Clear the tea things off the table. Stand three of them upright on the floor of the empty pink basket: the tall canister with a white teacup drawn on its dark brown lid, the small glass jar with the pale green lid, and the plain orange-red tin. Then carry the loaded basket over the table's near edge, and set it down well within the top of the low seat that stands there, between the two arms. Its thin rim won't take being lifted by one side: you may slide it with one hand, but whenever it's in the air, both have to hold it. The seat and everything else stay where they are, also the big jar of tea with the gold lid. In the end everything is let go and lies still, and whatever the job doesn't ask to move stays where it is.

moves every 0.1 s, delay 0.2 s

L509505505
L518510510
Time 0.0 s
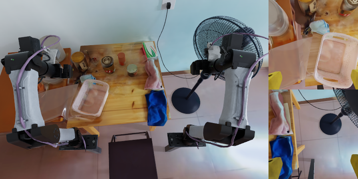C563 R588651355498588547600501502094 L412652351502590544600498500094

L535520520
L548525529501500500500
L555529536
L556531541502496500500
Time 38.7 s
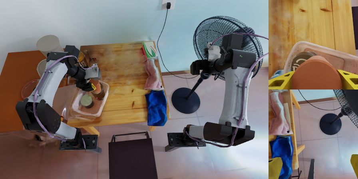C563 R588651355498588547600501502094 L447677344547588501499502400053

L496498448496517494500
L501498464496512494500
L503498473495507494500
L505497480495504495500
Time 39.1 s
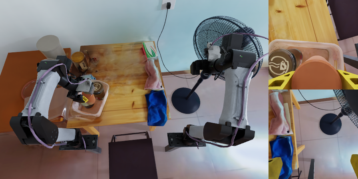C563 R588651355498588547600501502094 L443677332548588494482503402053

L505497482495502495500
L505497483495501495500
L505497483495501495500
L505497485495501495500
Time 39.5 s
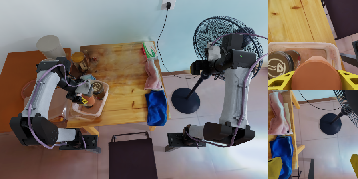C563 R588651355498588547600501502094 L443677330548588492479503402053

L504497489496500496500
L503498492497500497500
L502498493497500498500
L501499493497500499500
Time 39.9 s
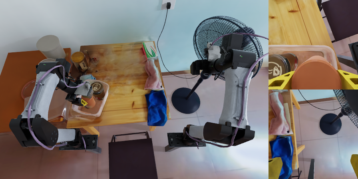C563 R588651355498588547600501502094 L443677328551586491479502402053

L501499494497500500500
L500499494497499500500
L500499494497499500500
L500499494496499500500
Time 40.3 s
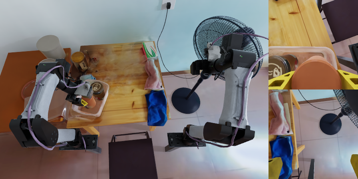C563 R588651355498588547600501502094 L444676328551585491478503402053

L500500494496500500500
L500500494496500500500
L500500494496499500500
L500500494496499500500
L500500494496500500500
L500500494496500500500
L500514496496499500500
L500529498496499500500
L500543504
L499548517504499501500
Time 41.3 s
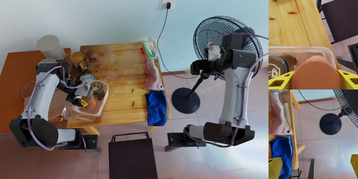C563 R588651355498588547600501502094 L444680325552584486479497402053

L498551532511499501500
L497558544516500503500
L491567548518502507500
L485575553522504512500
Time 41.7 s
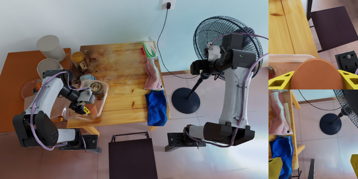C563 R588651355498588547600501502094 L447686318561575475483482403053

L480574561529506516500
L477571568536508518500
L481551558532507515500
L482542546526507515500
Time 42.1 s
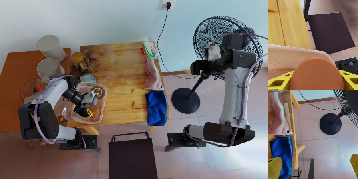C563 R588651355498588547600501502094 L448697320563573474485479403053

L484532539522506513500
L489519535520505509500
L492515533519504507500
L493514532518504506500
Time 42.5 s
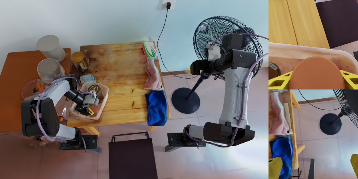C563 R588651355498588547600501502094 L445705324556580478483485403053

L493513532518504506514
L494510531517503504509
L496508528514501503500
L499505523511500501500
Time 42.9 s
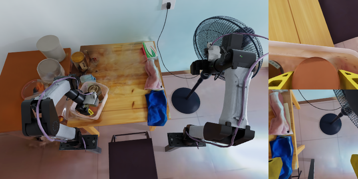C563 R588651355498588547600501502094 L444707326552584481480490402064

L501503519509500500500
L501501516508500499500
L501500512506499499500
L501500509504499499500
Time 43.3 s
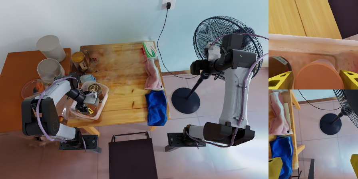C563 R588651355498588547600501502094 L443709330550585486479496402062

L501499507503499499500
L501499506
L501499504
L501499503
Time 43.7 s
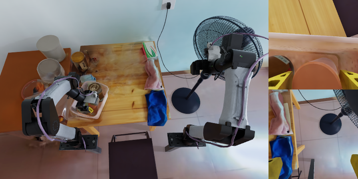C563 R588651355498588547600501502094 L443709331550586488479498402062

L501499501
L501498501
L501498500
L501498500
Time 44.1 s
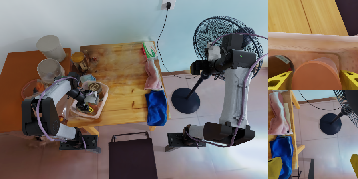C563 R588651355498588547600501502094 L443709332550586489480499402062

L501498500
L501498500
hold
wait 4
R489504498499501501500 L500498498
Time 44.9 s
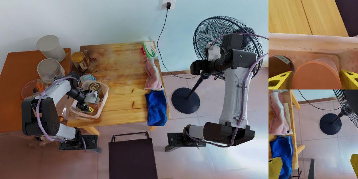C563 R588651355498588547600501502094 L444709332551585489480499402062

R479507496498501501500 L499496495
R457515492495503503491 L499483494500499501500
R442520488494505504491 L499470492500498501500
R431523485493508505488 L496457494498487506500
R430524485492512506493 L494453493495476511500
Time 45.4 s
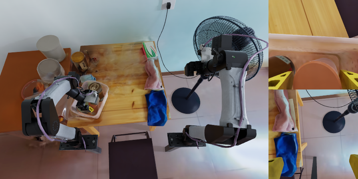C563 R574655353494590542600504507086 L444706333551585491480501402062

R430524487492515506490 L489461494489467515500
R430527490492517506493 L483473494484462518500
R428530491491517506489 L475489499480459519500
R427530491491517506492 L469498504478457520500
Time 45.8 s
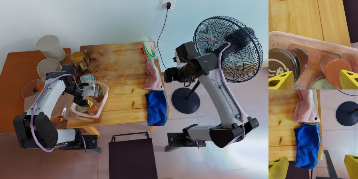C563 R548662347489594533599510506074 L443690337546589505506503400062

R426528492492516507489 L465505510477457519500
R424525492493515507493 L462510515477457518500
R421521493495515509489 L459512517477458517495
R418519493495514510493 L457511517477458516495
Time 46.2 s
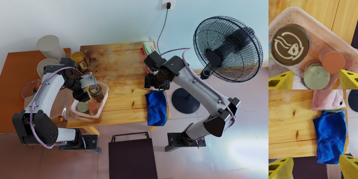C563 R523674343489597522599513496060 L437688343532595504544489411062

R417520491494513510489 L459510515477459514493
R416520490493511510493 L462510512477460512493
R416521488492510510489 L467509506478464510493
R416522486491510510493 L470508502479468508493
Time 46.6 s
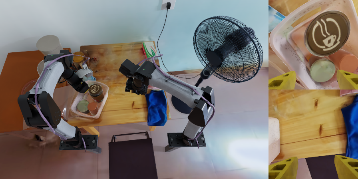C563 R496682340483597517597519487047 L428691353524597497576479439052

R423521487492509509491 L476506497482476507493
R429520487492508508494 L481504493484482506493
R445516489493507506494 L486503489488489506493
R457512491494506505500 L489502486490494506493
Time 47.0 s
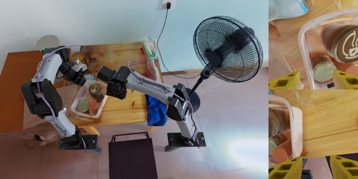C563 R470690337475596512594527479035 L422693359524597491590475465042

R474509492496505502500 L491502485492497505493
R484507493497504500500 L491502486492499505493
R494507494497503499500 L491502487493499505495
R499507496498502498500 L491502488493500505500
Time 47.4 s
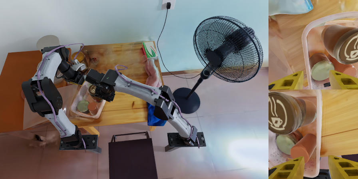C563 R458692336469595510591532474033 L422693359524596489592474470032

R502507497498501497500 L492503490494500505500
R502507497499500497500 L494502493496500504500
R502507497499500497500 L496501496498500503500
R502507497499500497500 L498501498
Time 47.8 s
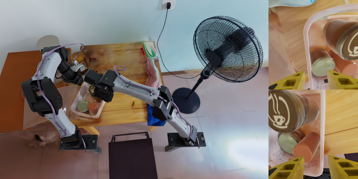C563 R457692336469595509590533473032 L420693356520597484593476472030

R502506498
R501505498
R500502498
hold
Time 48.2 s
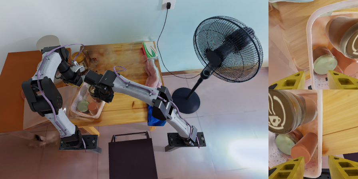C563 R458694335471595508591530472032 L419693356518597484593477472030

R499498500
R500498501
R500499502
hold
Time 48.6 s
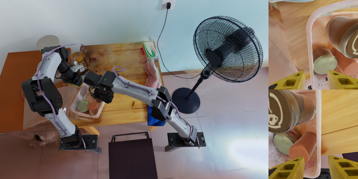C563 R457694335471595508591530472032 L419693356518597484593477472030

hold
R498512500 L499513499
R496524499500501500500 L497526498
R495533500 L498533499
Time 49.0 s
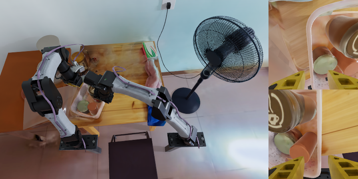C563 R457694335471595508591530472032 L419694355519597483593477472030

R494534500 L499533504503501500500
R491524502502501503500 L500526509505501500500
R490520503502501503500 L501522510505501500500
R492512503502500503500 L501515510504501500500
